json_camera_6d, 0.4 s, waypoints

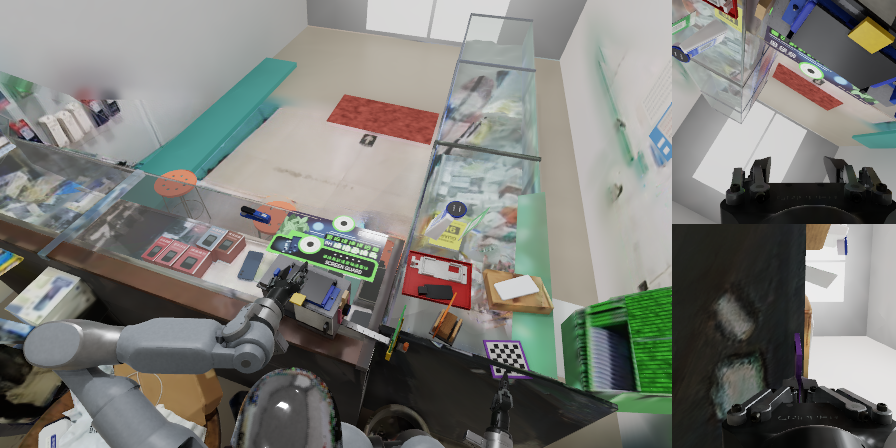R 532 475 1127, 39 -68 62, 1 -67 -74, 5. L -105 116 983, 26 -45 85, -88 25 40, 55. Camera 1154, 1 -67 -74
{"right": {"position": [0.532, 0.475, 1.127], "rotation": [-0.922, -0.291, 0.257, 0.006, -0.673, -0.740], "gripper": 0.005}, "left": {"position": [-0.105, 0.116, 0.983], "rotation": [0.394, 0.857, 0.333, -0.880, 0.248, 0.404], "gripper": 0.055}}

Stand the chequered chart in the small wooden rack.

{"right": {"position": [0.501, 0.545, 1.063], "rotation": [-0.922, -0.290, 0.257, 0.006, -0.674, -0.739], "gripper": 0.000}, "left": {"position": [-0.105, 0.117, 0.983], "rotation": [0.393, 0.858, 0.331, -0.881, 0.249, 0.403], "gripper": 0.056}}
